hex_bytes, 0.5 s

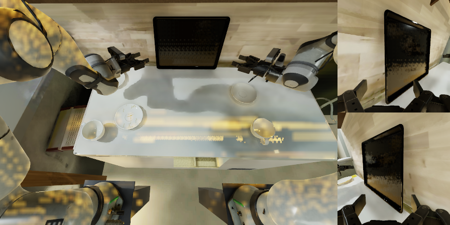R 367 565 606, -75 16 64, 66 19 73, 88. L -148 566 637, 77 14 62, 64 -20 -74, 88. Camera 709, -1 90 44, 100 1 0

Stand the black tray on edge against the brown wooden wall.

8008008008008008000007FC7FF802800800800000
